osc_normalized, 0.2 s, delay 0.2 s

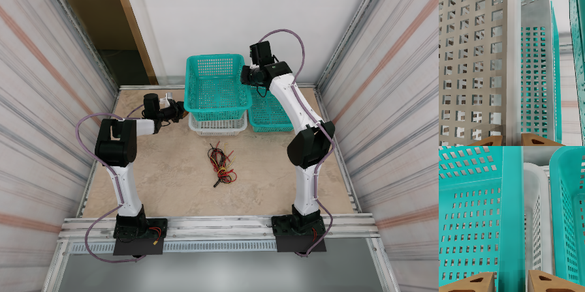R 549 -126 259, 70 19 -69, 2 -97 -24, 14. L 518 136 110, 53 -81 -26, 2 -30 95, 7. Camera -114 -1 851, 49 0 -87, -2 -100 -1

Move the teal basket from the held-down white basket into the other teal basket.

[0.010, -0.165, -0.002, -0.003, -0.007, 0.009, 1.00, 0.004, 0.003, 0.021, 0.000, -0.004, -0.002, 0.48]
